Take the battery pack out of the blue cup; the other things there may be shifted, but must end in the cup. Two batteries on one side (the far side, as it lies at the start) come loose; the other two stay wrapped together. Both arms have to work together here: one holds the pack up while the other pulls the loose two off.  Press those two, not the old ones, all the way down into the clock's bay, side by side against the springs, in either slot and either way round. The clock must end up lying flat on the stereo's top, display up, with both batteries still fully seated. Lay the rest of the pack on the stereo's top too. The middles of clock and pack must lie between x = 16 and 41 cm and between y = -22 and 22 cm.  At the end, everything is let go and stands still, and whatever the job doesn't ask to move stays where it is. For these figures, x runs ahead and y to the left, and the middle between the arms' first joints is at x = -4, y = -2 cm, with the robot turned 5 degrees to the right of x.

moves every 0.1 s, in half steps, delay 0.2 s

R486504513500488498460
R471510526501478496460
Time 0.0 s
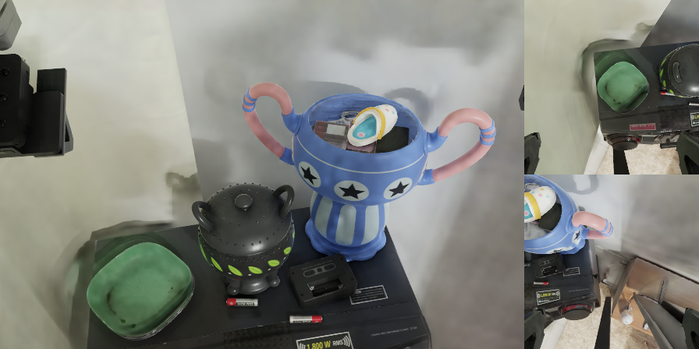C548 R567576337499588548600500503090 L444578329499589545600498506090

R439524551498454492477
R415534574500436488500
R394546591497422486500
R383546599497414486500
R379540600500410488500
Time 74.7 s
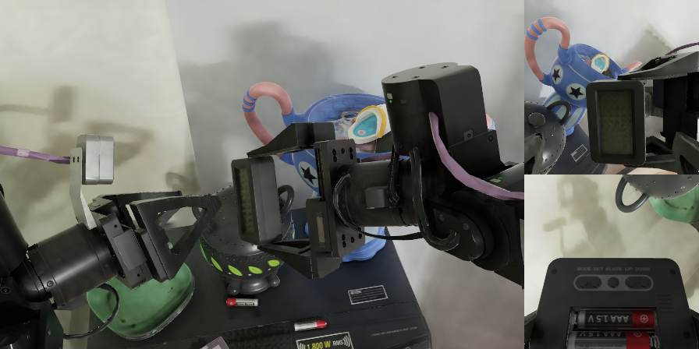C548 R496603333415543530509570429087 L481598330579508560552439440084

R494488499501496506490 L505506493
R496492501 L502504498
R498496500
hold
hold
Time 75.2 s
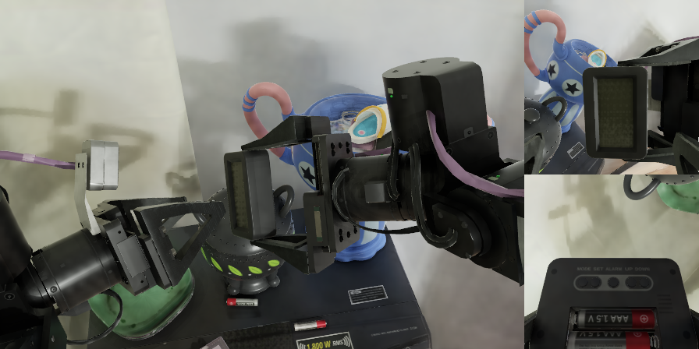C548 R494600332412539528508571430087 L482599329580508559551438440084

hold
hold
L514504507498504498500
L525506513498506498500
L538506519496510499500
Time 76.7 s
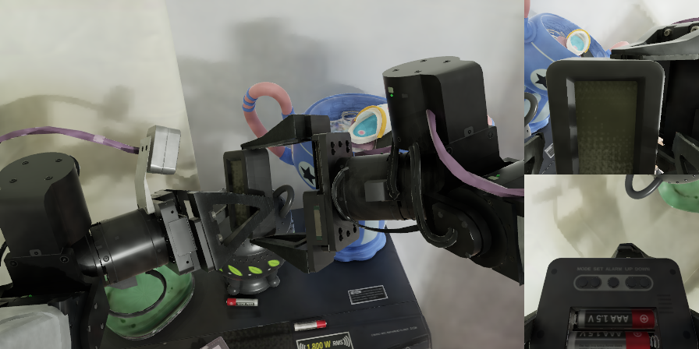C548 R494600333412538528508571430087 L494603332588511546541433439084

L497490513
L498490513
L498492509
L499496504
hold
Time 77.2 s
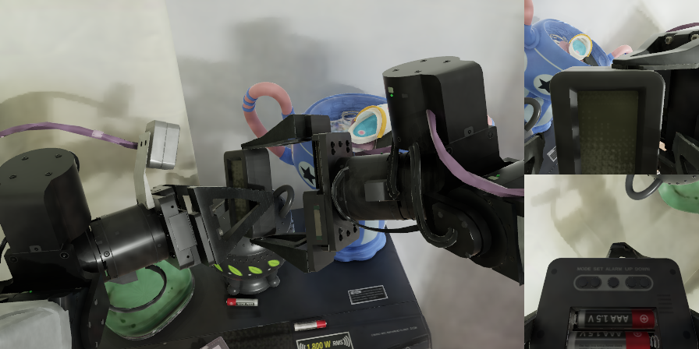C548 R494600333412539529508571430087 L494602334587511548542434438084

hold
hold
L500500500500500500463
L500500500500500500463
L500500500500500500479
L500500500500500500491
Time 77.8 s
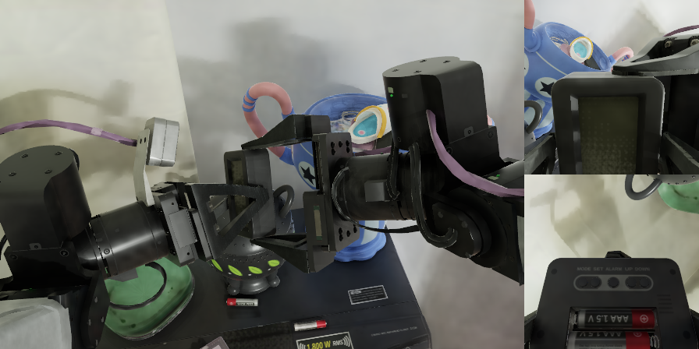C548 R494600333412539529508571430087 L494601334587511548543434438063

L500500500500500500491
L500500500500500500491
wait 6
R502502498500498500514
hold
R516500489498496498500
R531496480496494499500
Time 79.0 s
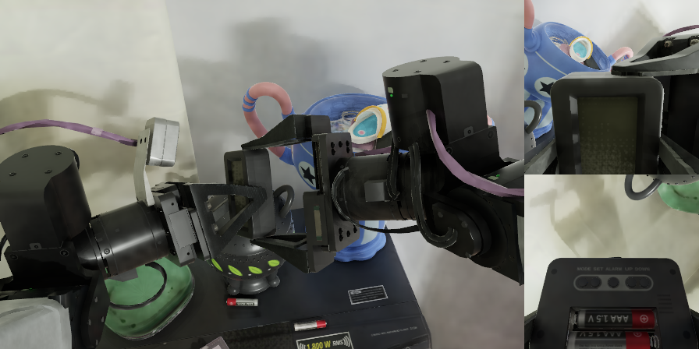C548 R494600333412539529508571430088 L494601334587511548543434438058

R549492478499496494500 L500504498
R560486474503498493500 L500510498498500502490
R578494494511506482500 L511534492496506519490
R593506518516516470500 L519556484495512534490
R619518533519524453500 L534578477496526562490
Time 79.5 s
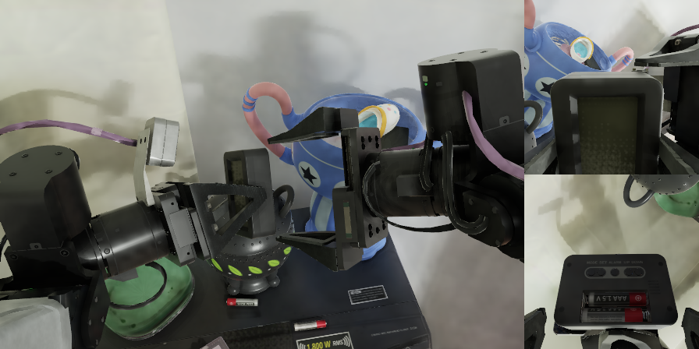C548 R502598333414540531507570429089 L494602334587512548543434439058

R639528539519532441500 L542594467500534582490
R655528528516532436500 L551616461497544605490
R658526513511530433500 L552640453492548620490
R642524498504524438500 L549648451489550629490
R622520486501518445500 L542640455494550630490
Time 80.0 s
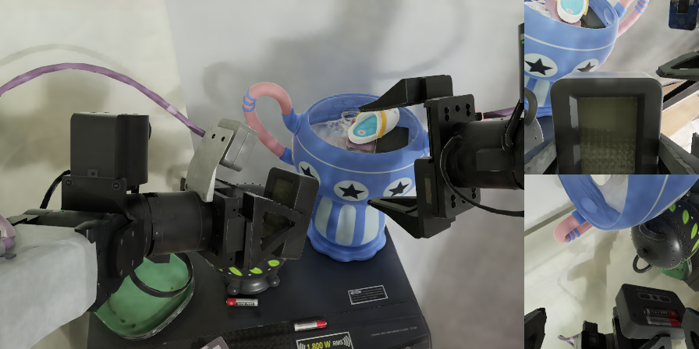C548 R528597343436555554512576436089 L505611334583545533553456428058

R588516482498512460500 L542632465499550625490
R563512481498508470500 L543626473502548620490
R532508485498502482500 L542622485502536591490
R514506487498500490500 L538618496503526565490
R504504489499498494500 L519614504501512536490
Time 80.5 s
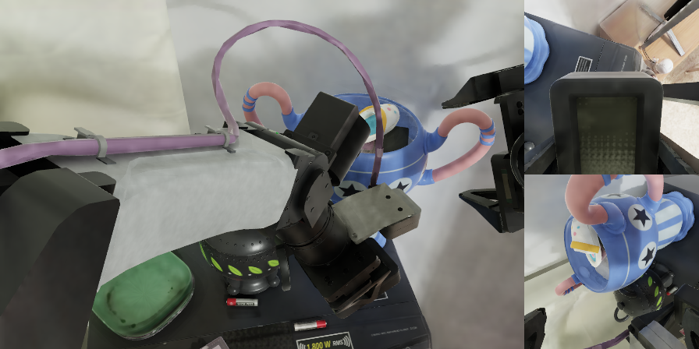C548 R548598344460567563522574436089 L525635328539592509541492409058

R504504489 L515608513500504518490
R504502491 L510588510500502508490
R502502491 L510572508
R502502491 L505548503498502502490
R502502491 L502538498
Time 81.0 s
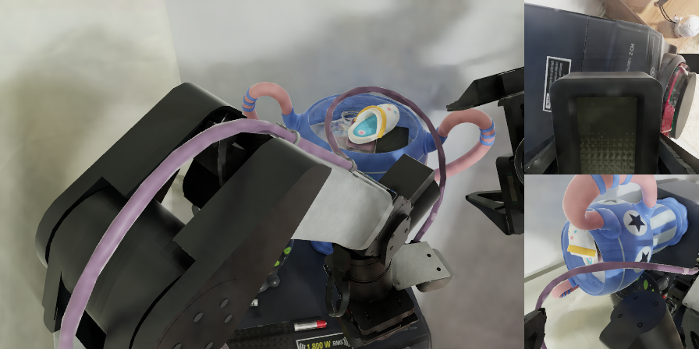C548 R549598343461568562524573436089 L531656329519598506534499406058

R501502494 L494534489495502505490
R501504496 L491534486495502505490
R502504498 L489526484495502505490
R500504500 L489522484495502507490
L484518481493502507490
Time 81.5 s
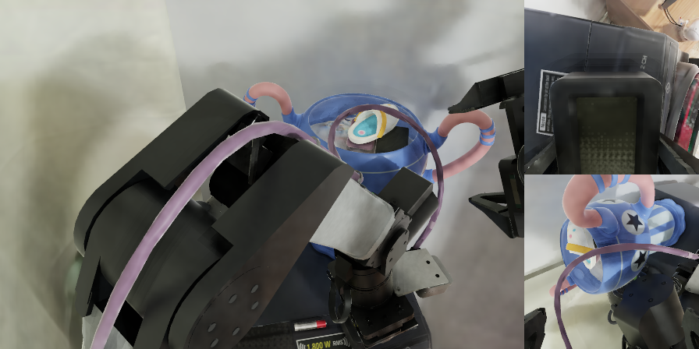C548 R549598342462568562525573436089 L533662331520598507534500406058

L483518479493502507490
L482518479491500508490
L482518479491500508490
L483518479491500508490
L484516481493500507490
L484512483493500507490
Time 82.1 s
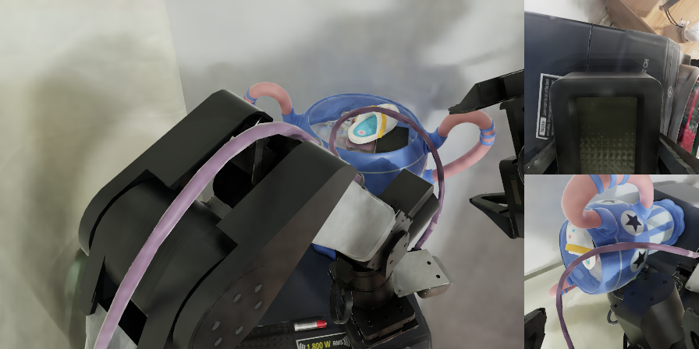C548 R549598342462568562525573436089 L533663331520598508534500406058

L486512482493500506490
L487512484495500505490
L489512486495500505490
L489508488495500505490
L492504491495500505490
L492504491495500505518
L493504493495500505518
L495502495497500505514
L503494504
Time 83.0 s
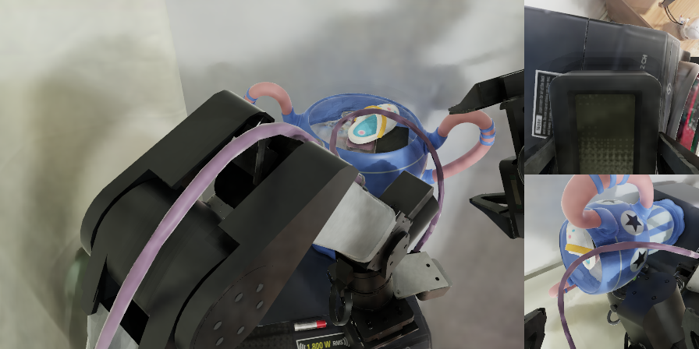C548 R549598342462568562525573436089 L532663329518598506533499406067

L500472508502500498500
L493454507
L484428503502500498500
L480402500503500495500
L473376497507500493500
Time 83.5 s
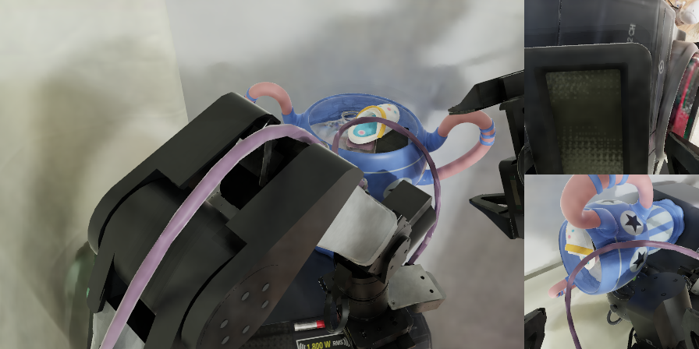C548 R549598342462568562525573436089 L529665326514599501533496406075

L462368493508500490500
L465388499508498490500
L474410503508498490500
L489444508507500493500
L498464511507500493500
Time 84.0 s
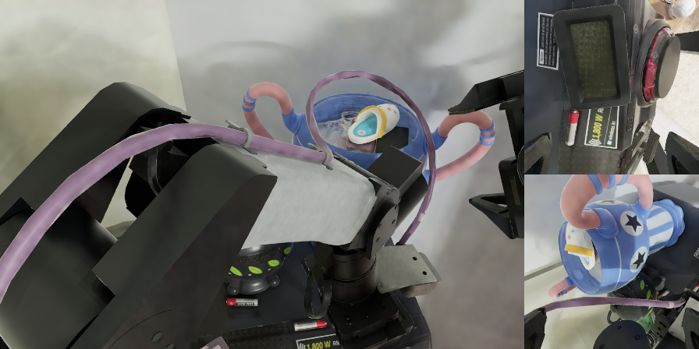C548 R549598342462568562525572436089 L523647323514599502533497406075

L503470514507500493500
L506470517508500490500
L508468519508500490500
L508468521508500490500
L510470518508498490500
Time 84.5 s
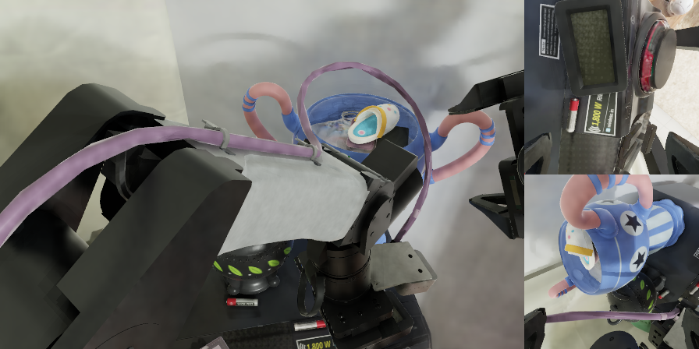C548 R549598342462568562525572436089 L521645322514599502533497406075

L511476514506500491500
L510484510503500493500
L507492507
L506496507
L505498505
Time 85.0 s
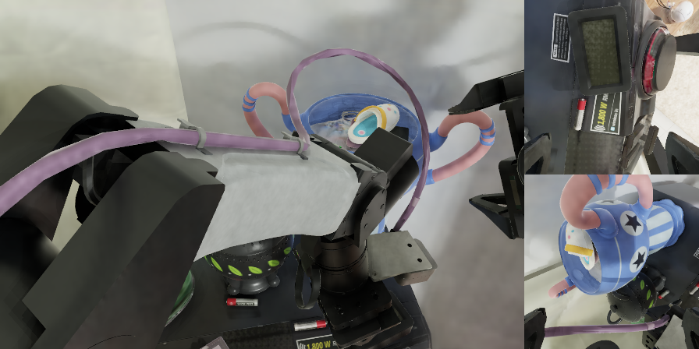C548 R549598342462568562525572436089 L521642323517598504533498406075

L502500502
L502500502
hold
hold
hold
hold
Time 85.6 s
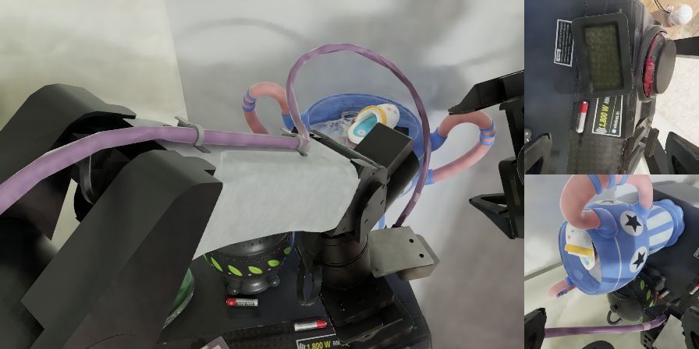C548 R549598342462568562525572436089 L522641324518598504533498406075

hold
hold
hold
hold
hold
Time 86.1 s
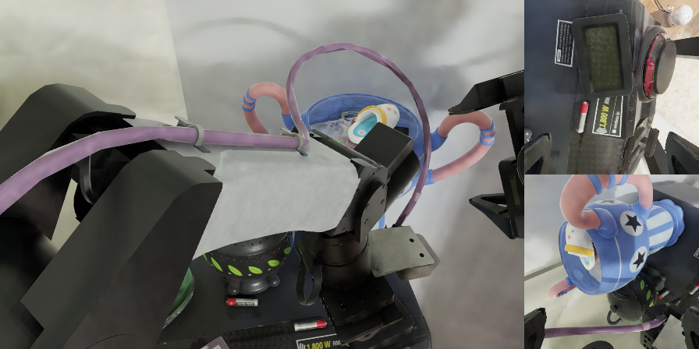C548 R549598342462568562525572436089 L522641324518598505533498406075

hold
hold
hold
hold
hold
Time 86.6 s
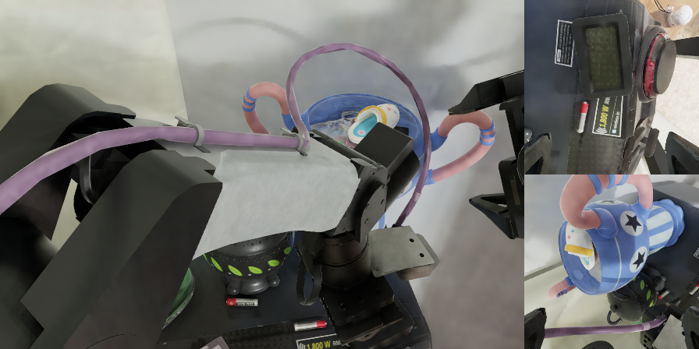C548 R549598342462568562525572436089 L522641324518598505533498406075

hold
hold
hold
hold
hold
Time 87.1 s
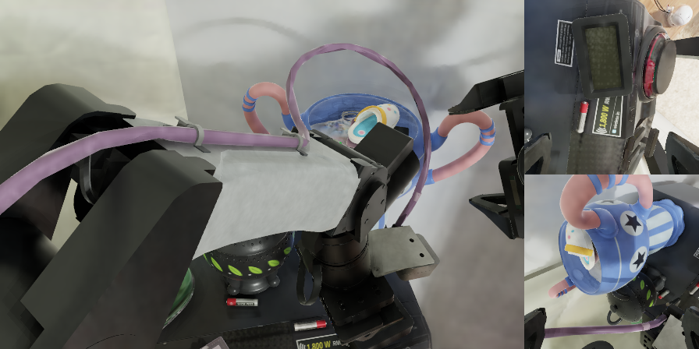C548 R549598342462568562525572436089 L522641324518598505533498406075

done
